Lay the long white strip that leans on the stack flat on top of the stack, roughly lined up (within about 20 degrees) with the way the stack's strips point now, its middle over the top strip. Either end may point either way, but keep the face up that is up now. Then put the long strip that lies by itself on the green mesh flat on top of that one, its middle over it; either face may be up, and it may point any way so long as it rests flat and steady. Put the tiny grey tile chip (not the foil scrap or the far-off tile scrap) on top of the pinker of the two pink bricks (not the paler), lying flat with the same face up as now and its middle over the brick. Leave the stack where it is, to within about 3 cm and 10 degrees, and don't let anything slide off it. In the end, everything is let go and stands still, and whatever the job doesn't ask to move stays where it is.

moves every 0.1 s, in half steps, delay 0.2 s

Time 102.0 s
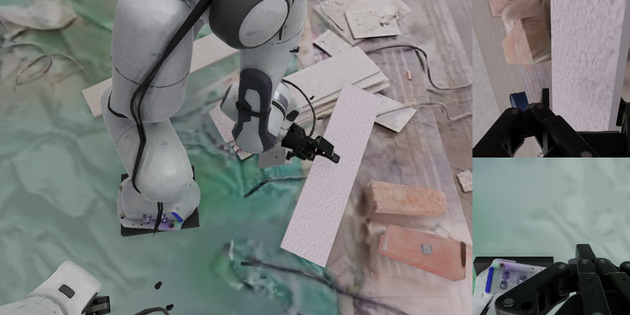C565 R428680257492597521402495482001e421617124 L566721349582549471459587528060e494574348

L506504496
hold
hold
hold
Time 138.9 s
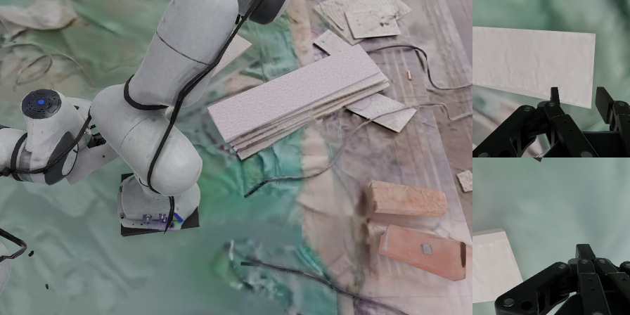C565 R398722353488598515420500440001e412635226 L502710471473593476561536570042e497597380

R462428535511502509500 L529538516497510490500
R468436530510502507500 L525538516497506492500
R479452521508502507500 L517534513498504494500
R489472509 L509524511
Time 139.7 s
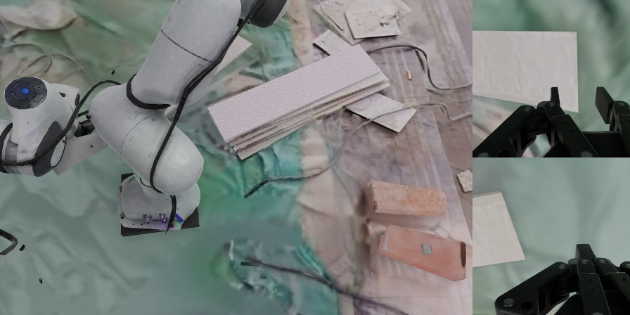C565 R392712358484597521420500440001e413632226 L505716474475594476566535567042e498602383

R502510496 L498490494
R504506496 L497492492
R504504498 L497492492
R506502498 L497494492
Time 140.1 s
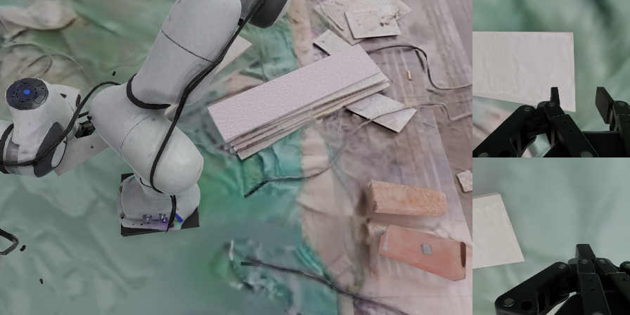C565 R391713358484597521420499441001e413632227 L505716475476594476566534567042e498602384

R504502498 L497494490
R504502498 L495496490
L497498490
L497500492
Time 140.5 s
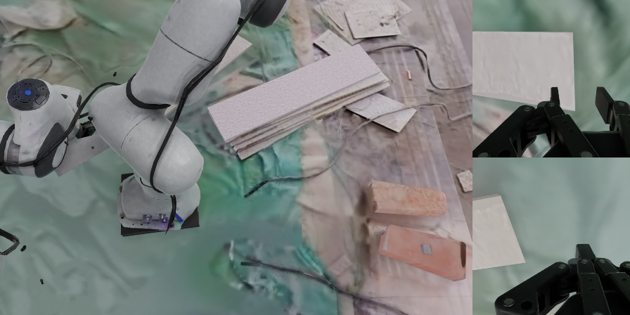C565 R392713358484597521419499441001e413632227 L505715475476594476566534567042e498602383

L498500494
hold
hold
hold
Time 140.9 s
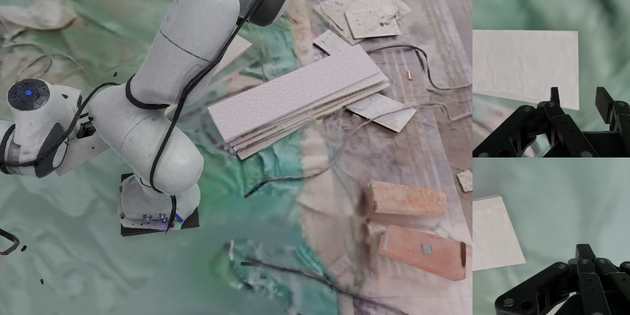C565 R392713358484597521419500441001e413632227 L505715473476594475566534567042e497601383

hold
hold
hold
hold
hold
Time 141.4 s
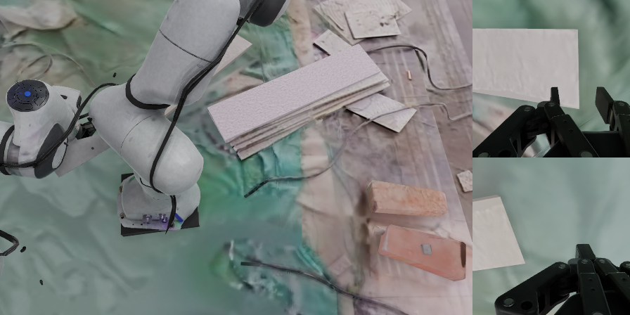C565 R392713358484597521419500441001e413632226 L505715473476594475566534567042e498601383

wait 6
R504518504 L494518498
R505534510 L486536493
R507550517 L481554491
R506558522 L479564491
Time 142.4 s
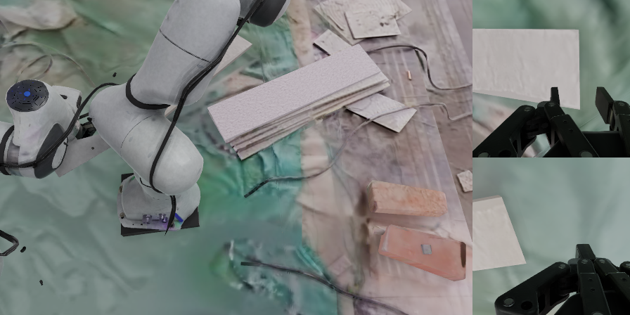C565 R392714358485597521419500441001e413633226 L505715473476594475566535567042e498601383

R502562528 L486558497
R496558532500500506500 L496548502
R490544531499498508500 L504534506
R484532529499500510500 L509530509
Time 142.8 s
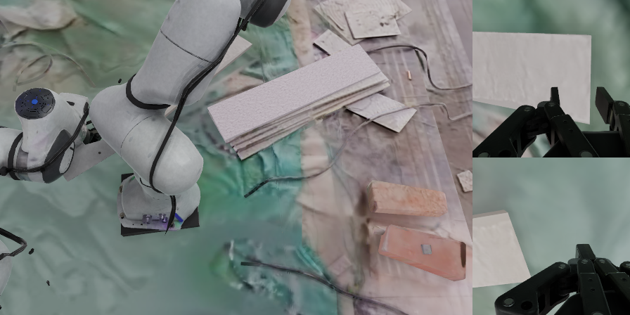C565 R396721358489597521419503441001e413637227 L501722470475594475564535568042e498601383

R478524525501500512500 L511530509
R475522520501500512500e524502528 L511532509
R475522518501500512500e522500526 L509534509
R477516516499500512500 L509530509
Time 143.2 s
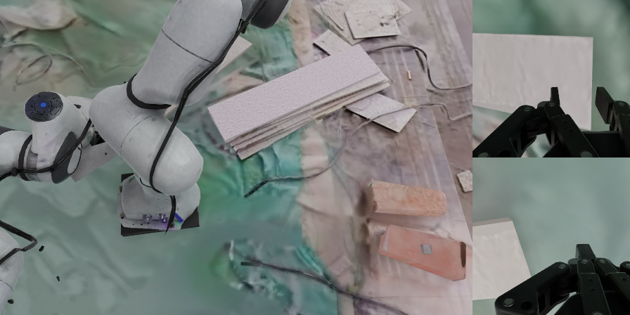C565 R397727360490597520420504441001e414640230 L500724470474593475564536568042e498602383

R479508515499500510500 L509526511
R481502515499500510500 L509520511
R481506515499500508500 L509518511
R481510513497500508500 L511516511
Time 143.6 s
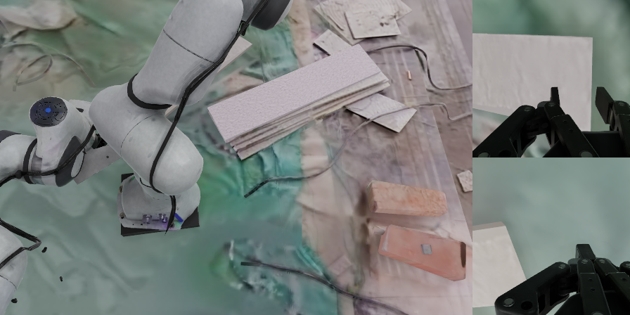C565 R396730360489597521419504441001e415641230 L500726470474593475564536568042e499603384

R481514513497500508500 L511516511
R483518513497500508500 L507516511
R483518511497500508500e522496526 L505512510
R483518511497500508500e522496524 L503508510
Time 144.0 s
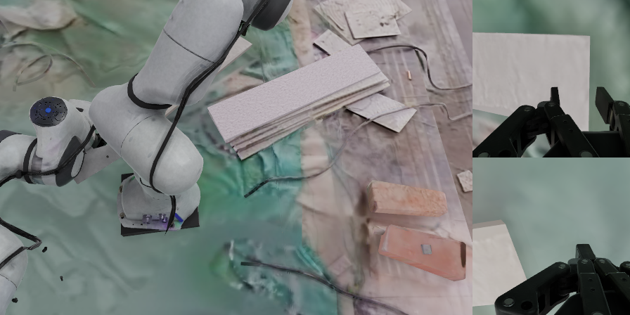C565 R396730360488597522419504441001e415641231 L501727470475594476565535568042e499604384

R483518509497500508500 L501502508
R483518507495502510500 L500498506
R484518505495502510500 L500496502
R484518505495502508500
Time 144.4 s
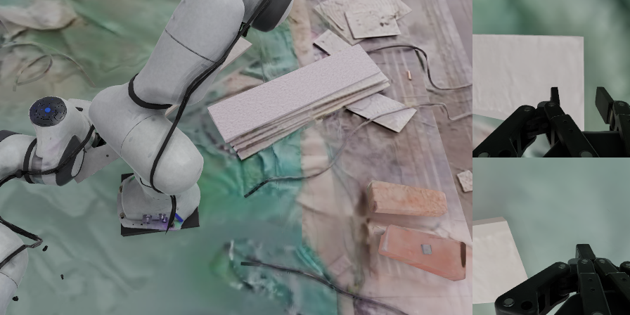C565 R396730361489597522420504440001e416640231 L502728471475594476566534567042e499605385

R484518505497502508500 L500498496
R484518505497502508500 L500498494
R484518505495502508500 L500498494
R486518505495502508500 L498498494
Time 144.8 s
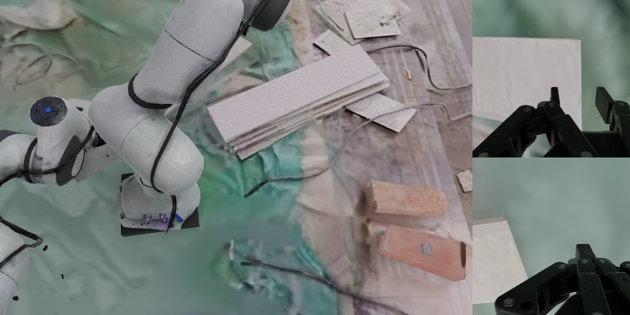C565 R396730361489597522420504440001e416640231 L502728472476594476566534567042e499605385

R486518503495502508500 L498498496
R486518501495502508500 L498498496
R488518499498502506500
R488518499
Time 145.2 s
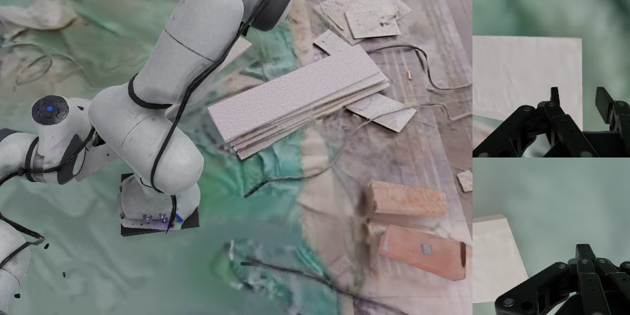C565 R396730362487597522420503440001e417640232 L502728472476594476566534567042e499605385

R490518497
R490518497
R490518497
R490518497
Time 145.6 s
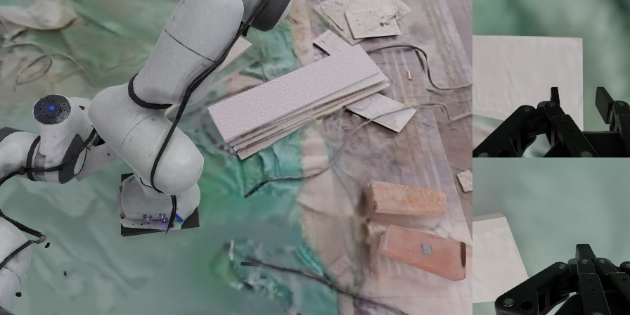C565 R395730362486597522420502441001e417640233 L502728471476594476566534567042e499605385

R490518497
R490518497
R490518497
R490518497
R490518497 L496496496
R490518497 L493496491
R490518497 L489496489
R490518497 L485494485
R490518497 L483494483
R490518497 L481494481
R490518497 L481494479
R490518497 L479494481
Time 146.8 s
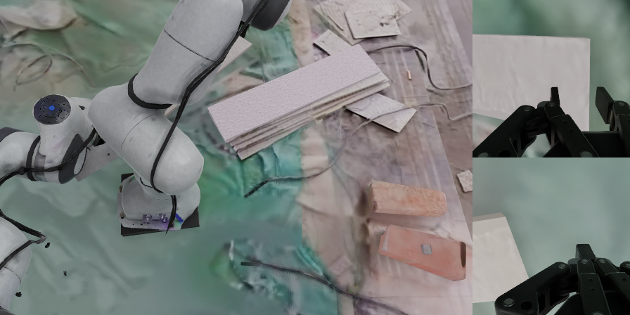C565 R395730362486597522420502441001e417640233 L500728470476594474565535567042e499604385

R490518497 L479494479
R490518497 L476494476
R490518497 L472494470
R490518497 L466494466
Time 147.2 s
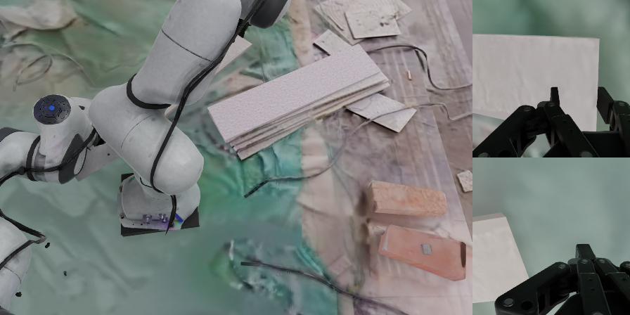C565 R395730362486597522420502441001e417640233 L499728469477594475565534568043e498603384

R490518497 L463494461
R490518497 L463494461
R490518497 L463492461
R490518497 L463492461
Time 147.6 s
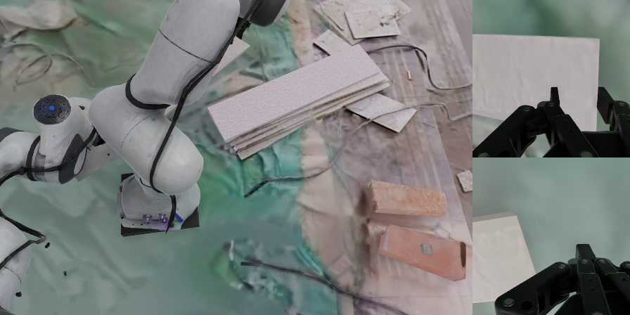C565 R395730362486597522420502441001e417640233 L497728467477594476565533568043e497600383

R490518497 L463492461
R490518497 L463492461
R490518497 L463492461
R490518497 L462492463
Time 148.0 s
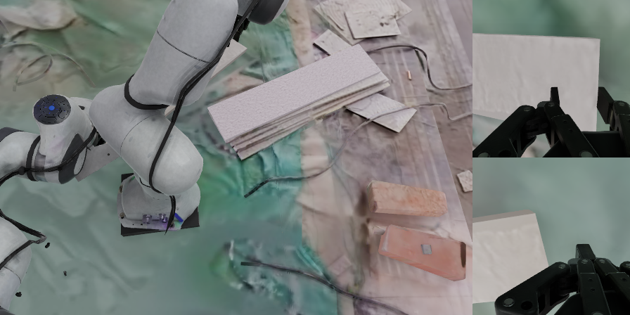C565 R395730362486597522420502441001e417640233 L494728464478594476565533568043e497598381

R490518497 L462492463
R490518497 L464492465
R490518497 L468490468
R490518497 L468490470
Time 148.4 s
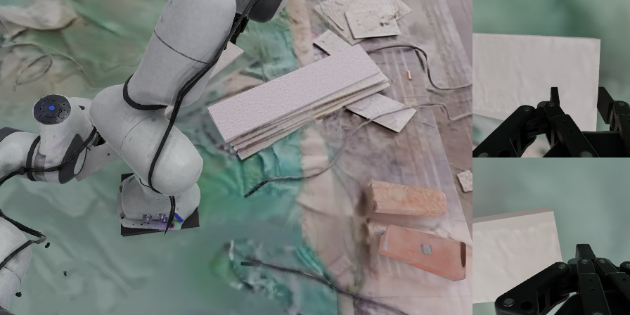C565 R395730362486597522420502441001e417640233 L492729461478594476565533568043e496596380

R490518497 L468490470
R490518497 L468492472
R492518497 L468492472500504506500
R492518497 L468490472498504506500
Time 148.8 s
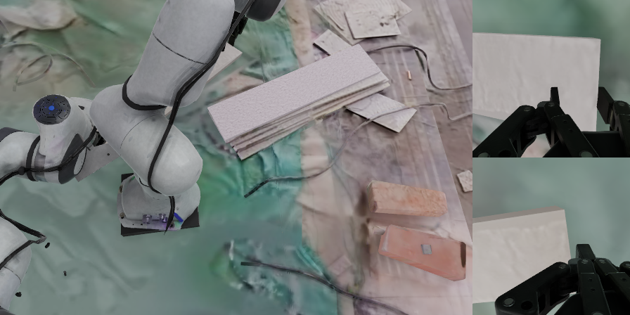C565 R395730362486597522420502441000e417640233 L490729459478595476565532569043e496595379

R492518495 L468490474498504506500
R494518498 L470490474496502506500
R494518498 L470490474496502506500
R494518498 L470490474496502506500
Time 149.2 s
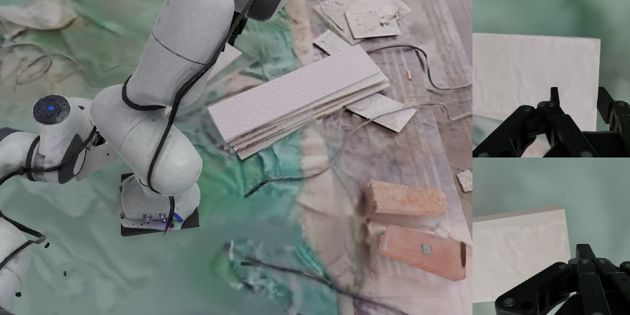C565 R395730362486597522420502440000e417640233 L490728459478595477565532569043e496594378

R494518498 L470490474496502506500
R496518498 L470492476496502506500
R500518498 L471492478496504506500
R502518498 L475492480498504504500
R508518501e507508509 L479492483
R514518503 L483492487
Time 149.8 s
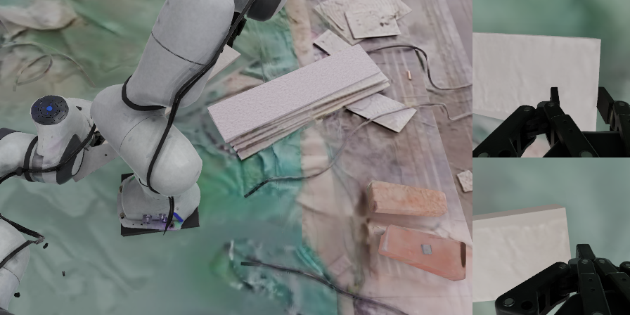C565 R393730362485596521420501440000e417639233 L489728458477595476565533568043e496593378

R516518503 L483492489
R518518505 L482492493
R520518505 L482492493
R520518505 L482494493
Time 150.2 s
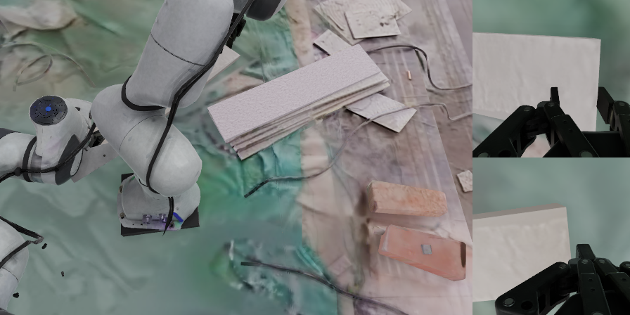C565 R392730361484596521420500440000e417639233 L489728457477595477566532568043e496593377

R520518505 L482494493
R520518505 L482494493
R520518505 L482494493
R520518505 L482494493
R520518505 L482494493
R520518505 L482494493
R520518505 L481494491
R520518505 L479494489
R520518505 L475494486
R520518505 L473496484498504504500
R520518505 L475490486496504504500
R522518505 L475486486496502504500
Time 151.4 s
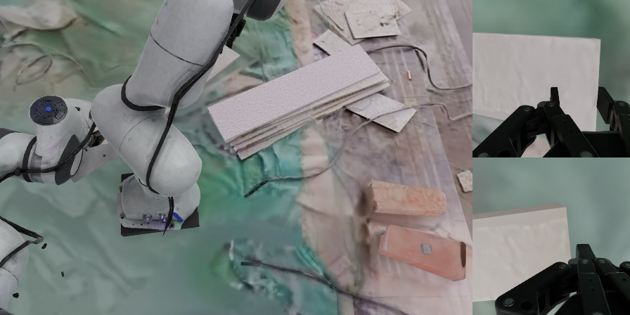C565 R392730361484596521420500440000e417639232 L489728457478595477566532568043e496592377

R522518507 L477482486496502504500
R522518507 L477480486496502506500
R524518508 L477466484496502506500
R524518508 L477452484496502506500
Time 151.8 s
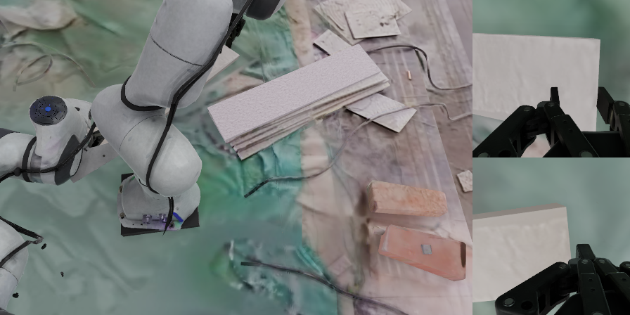C565 R391730361484596521420500439000e417639232 L488728457478595477566532568043e495592376

R524518508 L477442482496500504500
R524518508 L477434480496500504500
R524518508 L477432478496500504500
R524518508 L477430478494500504500
